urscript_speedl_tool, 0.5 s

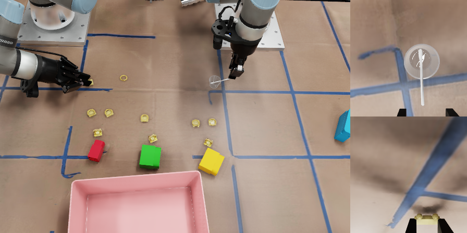R -247 781 570, 72 65 24, -32 -1 95, 20. L 227 719 578, -2 100 0, 14 1 99, 36. Camera 804, 5 87 49, 100 -6 0

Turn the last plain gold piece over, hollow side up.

speedl(in_tool([-0.008, -0.001, -0.007, 0.00, 0.00, -1.45]), a=5) # right
rq_move(225) # right
speedl(in_tool([0.000, 0.000, 0.000, 0.00, 0.00, 0.00]), a=5) # left
rq_move(152) # left
